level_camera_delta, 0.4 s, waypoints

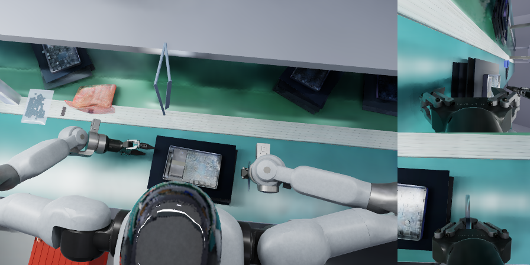R 206 1115 212, 1 99 15, 100 0 -8, 10. L -181 1167 319, 88 48 -1, 48 -88 -1, 102. Camera 1228, 1 95 32, 100 -1 0

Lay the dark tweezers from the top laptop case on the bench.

R562541483498516500490 L500500500500500500500
